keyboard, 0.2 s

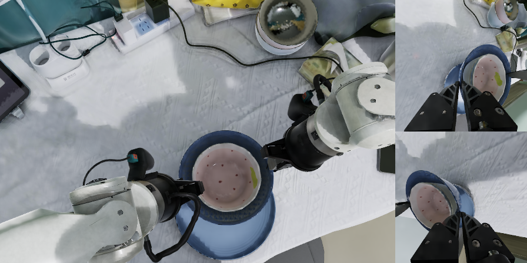R 136 822 132, -40 90 -18, 89 43 16, 3. L -31 824 97, 35 89 28, 90 -41 17, 4. Camera 965, 0 97 24, 100 0 0

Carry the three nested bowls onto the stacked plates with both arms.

R> d1 f5 s9 x3 L> d1 f5 s9 x4
